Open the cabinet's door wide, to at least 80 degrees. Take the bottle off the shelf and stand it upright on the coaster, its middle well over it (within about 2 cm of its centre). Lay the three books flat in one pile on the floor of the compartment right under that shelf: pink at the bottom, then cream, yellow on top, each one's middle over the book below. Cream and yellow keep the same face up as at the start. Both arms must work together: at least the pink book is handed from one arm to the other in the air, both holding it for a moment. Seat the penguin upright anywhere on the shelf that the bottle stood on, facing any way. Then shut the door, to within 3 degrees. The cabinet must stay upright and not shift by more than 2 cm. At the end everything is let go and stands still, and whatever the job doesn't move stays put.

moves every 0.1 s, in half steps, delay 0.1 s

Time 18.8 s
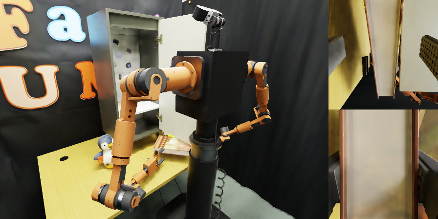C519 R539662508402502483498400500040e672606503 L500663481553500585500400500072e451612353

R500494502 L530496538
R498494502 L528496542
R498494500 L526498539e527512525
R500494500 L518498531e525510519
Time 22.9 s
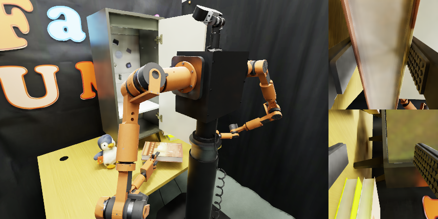C519 R550654524400504506497401511064e684598497 L488661471536503593502400503041e461608334

R415490590463550484500 L446434469500470496490
R415490592463546486500 L460404504500464496490
R411488591465540486500 L465412550502462496490
R409484591467536486500 L465434586502458496490e638524540
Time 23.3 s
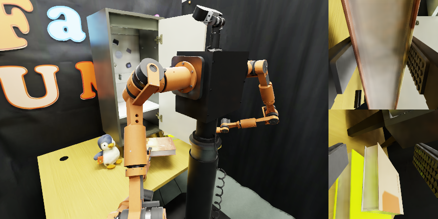C519 R532652544410522538495408540064e675604493 L477647468512504599502400503041e476603322

R409486591467530484500 L458464606502462496490
R407488589465526484500 L452486614502468494490
R409494593457520480500 L446494611502472496490
R409500593451516477500 L442492609504476496490
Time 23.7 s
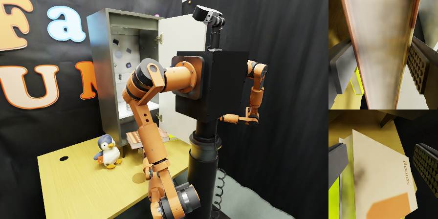C519 R512649564424545547495423564064e651613510 L468643490486504599501400505041e501610339

R423508586447510475500 L457492598504474498490
R434514573439506475500 L469494586504470498490
R437518559439504473500 L485508551504480496490
R432520542441500473500 L495520518504492496490
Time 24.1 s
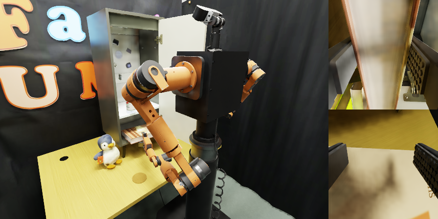C519 R496653581439575526487459590064e620608536 L461644509468503595500400504041e517612364

R445518521457498478500 L498518504e484506507
R460512508475498485500 L498516502e478510497
R482510501488500491500 L498512502
L498508500
